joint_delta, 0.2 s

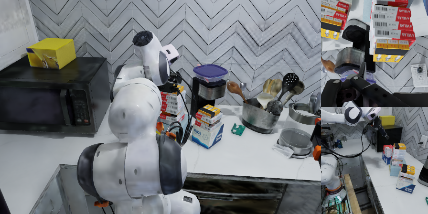R joints -16 -42 10 -136 -9 135 23, 483 -62 370, 59 -29 -75, 42 91 -1, 87. Camera -502 21 835, 86 -5 -51, -5 -100 1

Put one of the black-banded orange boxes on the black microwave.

R428590558530458586587500
